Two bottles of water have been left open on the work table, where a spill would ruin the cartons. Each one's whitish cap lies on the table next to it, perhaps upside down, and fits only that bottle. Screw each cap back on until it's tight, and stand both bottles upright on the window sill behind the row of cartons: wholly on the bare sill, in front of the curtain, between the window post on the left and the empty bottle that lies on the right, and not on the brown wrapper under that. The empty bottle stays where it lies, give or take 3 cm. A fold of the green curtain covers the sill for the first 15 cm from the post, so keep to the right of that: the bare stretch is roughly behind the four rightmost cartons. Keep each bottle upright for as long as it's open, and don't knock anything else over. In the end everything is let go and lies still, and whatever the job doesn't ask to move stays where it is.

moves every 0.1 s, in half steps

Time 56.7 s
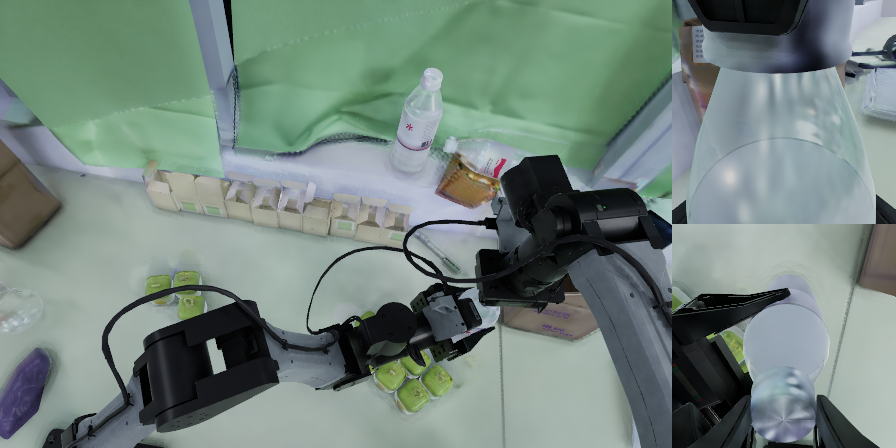C559 R566653305500600510600501497031 L571672308593506535535510407064

R501506506500524502500 L499504506
R501506506500520502500 L499504506
R501506506500520502500 L499504506
R501506506500520502500 L499504506
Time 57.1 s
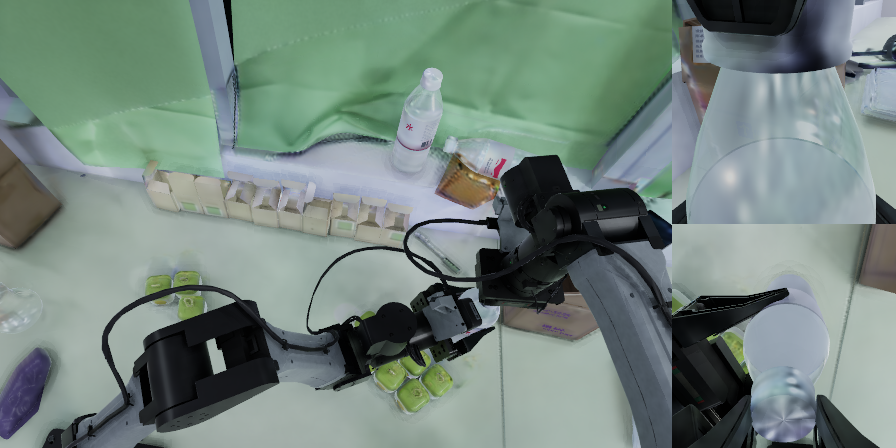C559 R566653305500600510600501495031 L571672308593506535535510407064

R500506504500518502515 L499504506
R500506504500516502515 L499504506
R499504506500510502509 L499504506
R497498506 L499504506
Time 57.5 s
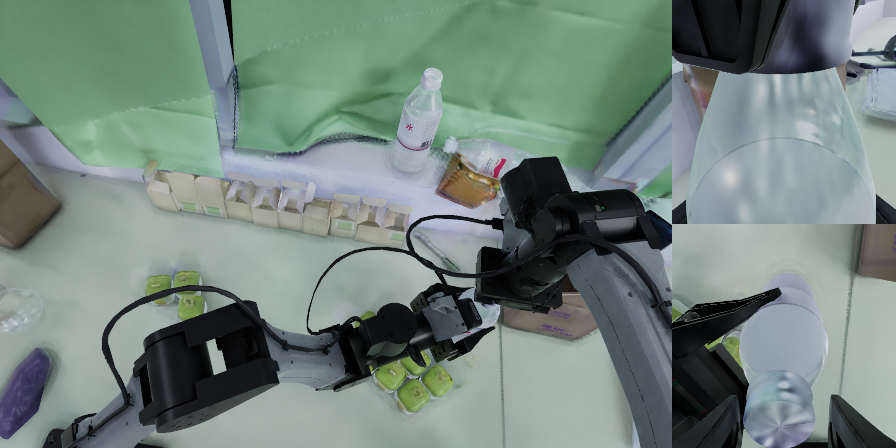C559 R566654305500600509599501485045 L571672308593506536535510407064

R497498506 L499504506
R497498506502494500500 L499504506
R498472502508494501500 L498504504
R500444496514494500500 L498504504
